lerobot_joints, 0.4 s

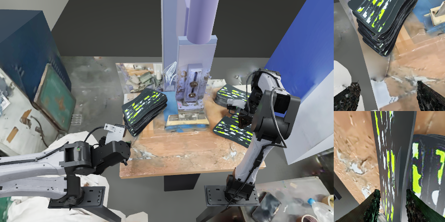R joints -19 113 89 -84 -4 -79, 283 -392 80, -28 16 -95, 81 -49 -32, 30. L joints -74 55 40 -44 -40 -47, 168 124 149, 73 -20 -66, -27 -96 -1, 62. Camera -176 -43 853, 57 -1 -82, -1 -100 0
{"right_j1.pos": -18.6, "right_j2.pos": 112.8, "right_j3.pos": 88.7, "right_j4.pos": -84.0, "right_j5.pos": -3.5, "right_j6.pos": -78.5, "right_grip.pos": 32, "left_j1.pos": -74.2, "left_j2.pos": 55.2, "left_j3.pos": 40.2, "left_j4.pos": -44.4, "left_j5.pos": -40.4, "left_j6.pos": -47.3, "left_grip.pos": 66}

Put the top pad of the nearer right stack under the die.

{"right_j1.pos": -18.0, "right_j2.pos": 108.9, "right_j3.pos": 85.8, "right_j4.pos": -84.1, "right_j5.pos": -3.2, "right_j6.pos": -77.9, "right_grip.pos": 23, "left_j1.pos": -74.2, "left_j2.pos": 55.2, "left_j3.pos": 40.2, "left_j4.pos": -44.4, "left_j5.pos": -40.4, "left_j6.pos": -47.3, "left_grip.pos": 65}
